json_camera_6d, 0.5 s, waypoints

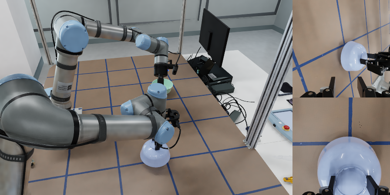R 45 220 1048, 1 80 60, 21 58 -79, 53. L 74 -5 1182, -4 99 -16, -3 -16 -99, 38. Camera 915, 0 -81 -59
{"right": {"position": [0.045, 0.220, 1.048], "rotation": [0.978, -0.130, 0.162, 0.208, 0.582, -0.786], "gripper": 0.053}, "left": {"position": [0.074, -0.005, 1.182], "rotation": [0.999, 0.032, -0.039, -0.034, -0.163, -0.986], "gripper": 0.038}}

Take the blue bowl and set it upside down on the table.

{"right": {"position": [0.045, 0.234, 1.057], "rotation": [0.978, -0.127, 0.164, 0.207, 0.579, -0.789], "gripper": 0.012}, "left": {"position": [0.076, -0.011, 1.194], "rotation": [0.999, 0.030, -0.040, -0.040, -0.019, -0.999], "gripper": 0.038}}
